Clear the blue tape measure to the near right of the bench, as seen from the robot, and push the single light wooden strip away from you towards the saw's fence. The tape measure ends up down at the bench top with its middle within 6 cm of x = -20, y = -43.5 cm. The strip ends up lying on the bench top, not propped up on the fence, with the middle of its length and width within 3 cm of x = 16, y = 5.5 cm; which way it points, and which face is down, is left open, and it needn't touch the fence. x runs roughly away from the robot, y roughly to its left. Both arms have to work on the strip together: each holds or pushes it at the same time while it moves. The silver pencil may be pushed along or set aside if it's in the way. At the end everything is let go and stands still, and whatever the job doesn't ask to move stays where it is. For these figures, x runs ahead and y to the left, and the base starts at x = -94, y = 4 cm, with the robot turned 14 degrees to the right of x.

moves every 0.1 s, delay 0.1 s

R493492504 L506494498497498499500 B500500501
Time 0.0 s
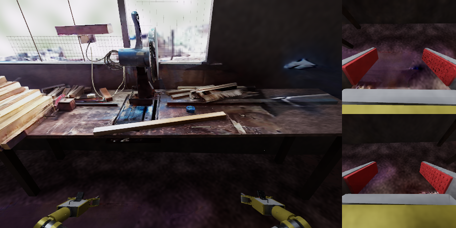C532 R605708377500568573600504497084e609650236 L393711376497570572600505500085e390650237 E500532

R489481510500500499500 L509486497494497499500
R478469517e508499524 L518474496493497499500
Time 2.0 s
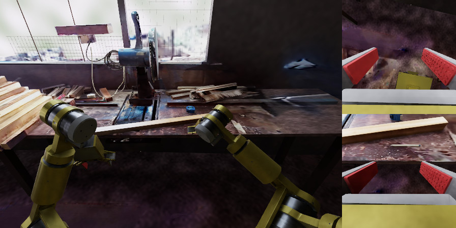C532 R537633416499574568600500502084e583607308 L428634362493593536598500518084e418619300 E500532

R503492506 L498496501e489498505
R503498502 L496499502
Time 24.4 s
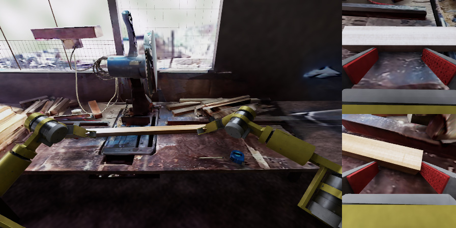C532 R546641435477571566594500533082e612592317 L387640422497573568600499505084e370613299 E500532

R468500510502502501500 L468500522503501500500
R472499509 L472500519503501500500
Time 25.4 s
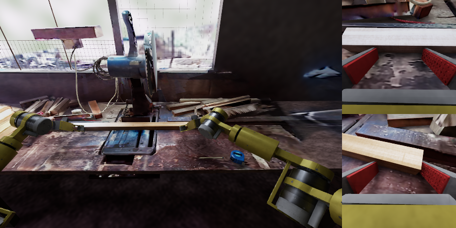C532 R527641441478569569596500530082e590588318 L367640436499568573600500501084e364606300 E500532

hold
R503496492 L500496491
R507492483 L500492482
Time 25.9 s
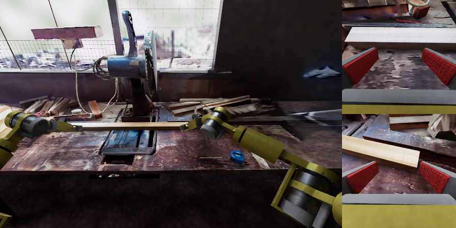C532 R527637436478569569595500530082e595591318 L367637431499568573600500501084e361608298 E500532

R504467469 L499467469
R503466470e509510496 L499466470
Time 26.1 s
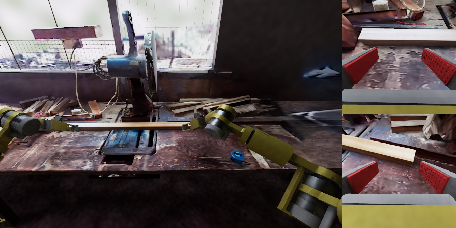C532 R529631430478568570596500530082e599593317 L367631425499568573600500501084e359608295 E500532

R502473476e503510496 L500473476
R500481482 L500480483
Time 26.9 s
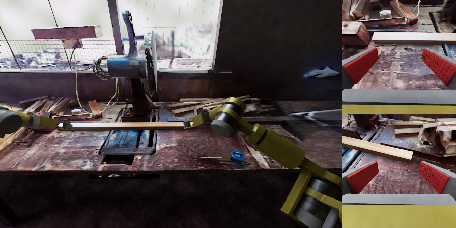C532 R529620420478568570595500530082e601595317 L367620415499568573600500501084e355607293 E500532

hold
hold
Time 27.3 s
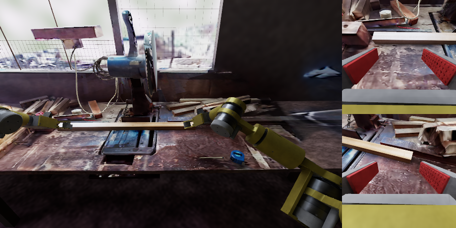C532 R529620420478568570595500530082e601595317 L367620415499568573600500501084e355607293 E500532

hold
hold
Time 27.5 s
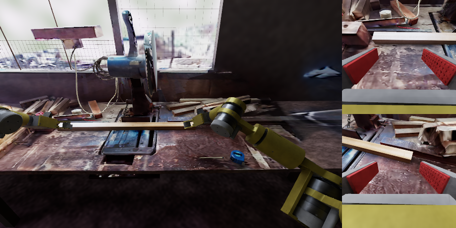C532 R529620420478568570595500530082e601595317 L367620415499568573600500501084e355607293 E500532

hold
hold
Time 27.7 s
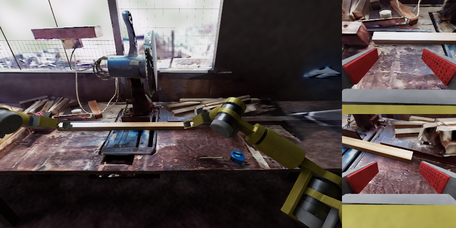C532 R529620420478568570595500530082e601595317 L367620415499568573600500501084e355607293 E500532

done
